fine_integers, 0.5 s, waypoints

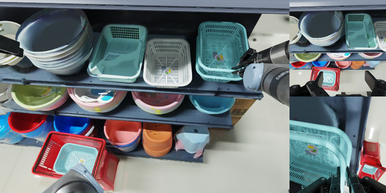R 588 -330 139, 34 42 -84, -94 4 -35, 14. L 378 363 427, 50 1 -86, -1 -100 -2, 87. Camera 74 -18 744, 52 7 -85, 8 -100 -4
58829,-32989,13941,-18513,17855,730,1433,37755,36259,42656,-30220,284,-8161,8735

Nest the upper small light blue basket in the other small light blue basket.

58819,-33145,10224,-18627,18240,1318,10,37756,36258,42657,-30220,284,-8162,8737
